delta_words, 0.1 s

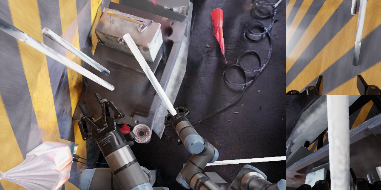R -35 1459 156, -32 76 57, -85 2 -52, 32. L -261 809 117, -51 3 86, -84 20 -50, 57. Camera 2526, -12 98 16, 99 13 0

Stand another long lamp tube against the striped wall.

R left 35 up 67 away 2 tipaway 4 ccw 8 tipright 1 close 31 L right 0 open 1
